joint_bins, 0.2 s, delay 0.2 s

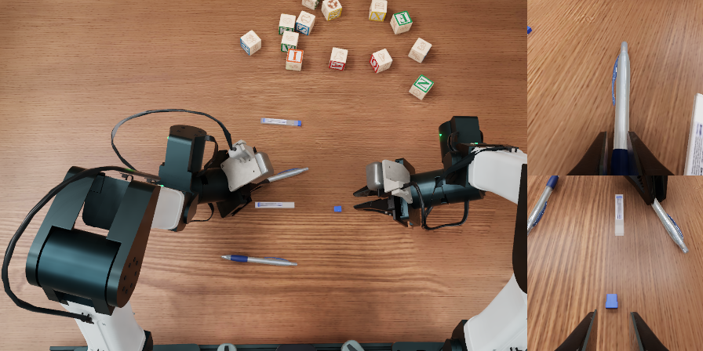R joints -2 108 47 -33 -58 -94, 266 -120 48, 0 84 -54, 100 -1 -2, 22. L joints -16 110 35 23 42 40, 317 51 13, 27 -77 -58, -94 -34 1, 15. Camera 30 54 898, 32 -1 -95, -1 -100 0

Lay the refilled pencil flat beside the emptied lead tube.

128 128 128 128 128 128 60 128 127 127 127 129 128 82
